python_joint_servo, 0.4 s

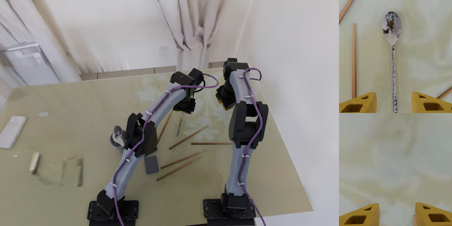R joints -4 130 116 -76 0 59, 442 -259 82, 1 0 -100, -89 -45 -1, 27. L joints -37 143 141 -82 -4 -21, 409 -63 92, 14 -1 -99, -27 -96 -3, 27. Camera -93 -16 915, 51 2 -86, -1 -100 -2
right.servo_j([-0.064, 2.264, 2.031, -1.326, 0.001, 1.033])
right.gripper.move(0.027)
left.servo_j([-0.646, 2.490, 2.462, -1.430, -0.079, -0.371])
left.gripper.move(0.027)

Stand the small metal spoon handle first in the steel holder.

right.servo_j([-0.064, 2.264, 2.031, -1.326, 0.001, 1.032])
right.gripper.move(0.026)
left.servo_j([-0.627, 2.574, 2.616, -1.510, -0.042, -0.338])
left.gripper.move(0.028)
